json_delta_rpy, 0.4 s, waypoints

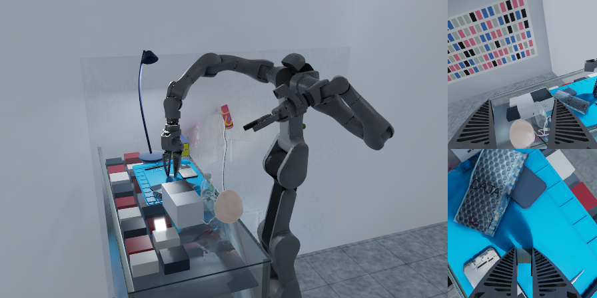R 586 -61 20, 9 15 -98, 83 -56 -1, 28. L 353 330 337, 93 -1 -37, -12 -96 -26, 119. Camera 956 1689 793, -32 -88 -34, -94 34 0

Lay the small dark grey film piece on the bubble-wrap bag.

{"right": {"position": {"x": 0.7, "y": -0.5, "z": 1.8}, "rotation": {"roll": 0.0, "pitch": -0.1, "yaw": -0.1}, "grip": 0.21}}
